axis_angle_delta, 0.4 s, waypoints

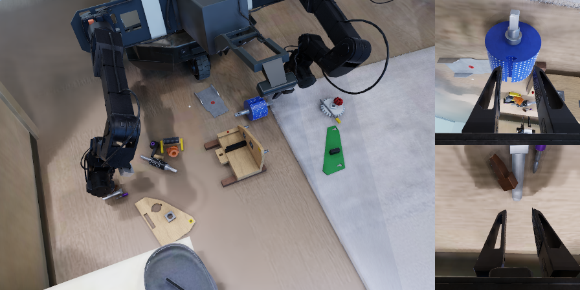R 227 -501 56, 2 -16 -99, 100 2 2, 28. L 119 186 116, -8 -35 -93, 100 1 -9, 30. Camera 806 -337 1129, -47 20 -86, 39 92 0

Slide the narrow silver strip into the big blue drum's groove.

right position: -0.3 -0.2 -3.2; rotation: -0.89 -0.35 0.29 1.5; gripper: 2.7
left position: 0.0 0.0 0.0
